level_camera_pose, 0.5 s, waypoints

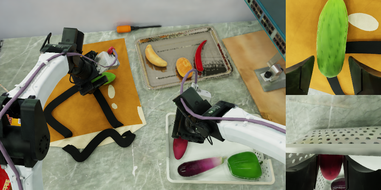R 119 776 258, -13 94 33, 97 20 -17, 42. L -203 764 451, 26 92 29, 43 16 -89, 66. Camera 804, -1 89 46, 100 1 0
R530694315487594533597520483042 L449691363526592529543516411066

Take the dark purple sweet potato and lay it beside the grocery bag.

R531681313486594532597520483000 L451671357531592525551506414067
